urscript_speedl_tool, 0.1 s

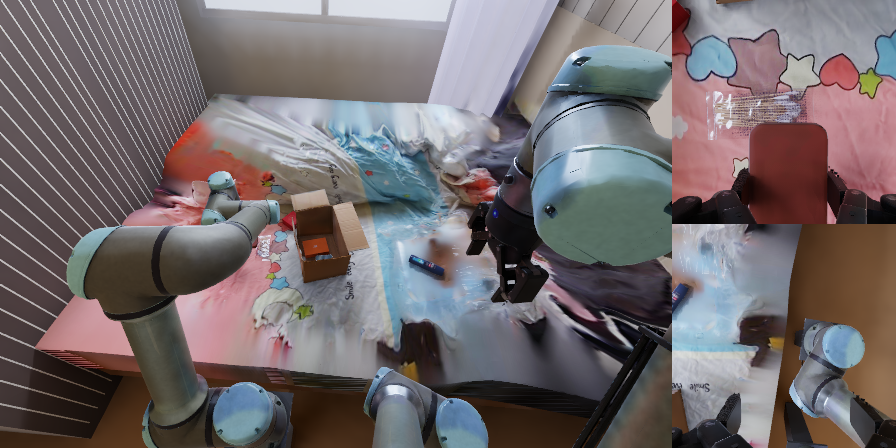R 258 394 242, 7 100 -4, 7 -5 -100, 87. L -334 889 687, 4 100 1, 9 0 -100, 63. Camera 987, 2 75 66, 100 -3 0

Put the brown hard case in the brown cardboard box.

speedl(in_tool([0.000, 0.000, 0.000, 0.00, 0.00, 0.00]), a=5) # right
rq_move(0) # right
speedl(in_tool([0.207, -0.024, -0.122, 0.00, 0.00, 0.00]), a=5) # left
rq_move(187) # left
